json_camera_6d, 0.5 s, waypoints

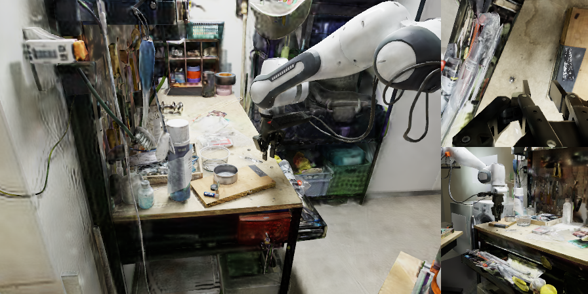R 176 32 1071, 1 91 42, -85 23 -47, 32. Camera 564, 1 -90 -44
{"arm": {"position": [0.176, 0.032, 1.071], "rotation": [0.526, 0.356, -0.773, -0.851, 0.227, -0.474], "gripper": 0.032}}

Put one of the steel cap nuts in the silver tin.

{"arm": {"position": [0.199, 0.062, 1.114], "rotation": [0.460, 0.388, -0.799, -0.888, 0.202, -0.413], "gripper": 0.032}}
